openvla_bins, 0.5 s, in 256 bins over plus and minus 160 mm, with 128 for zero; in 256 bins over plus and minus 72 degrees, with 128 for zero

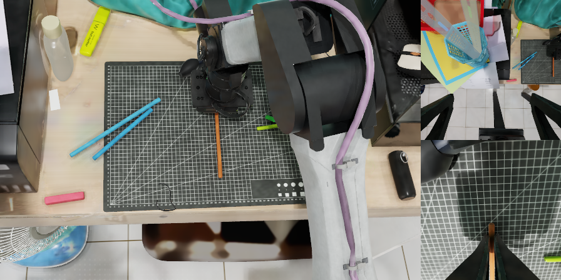R 12 -62 935, -9 29 95, 100 -1 10, 5. L -323 -92 435, -14 -7 99, 99 -3 13, 90. Camera 845, 11 -40 -91

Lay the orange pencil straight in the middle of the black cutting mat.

127 128 128 128 128 128 0 128 128 128 128 128 128 255
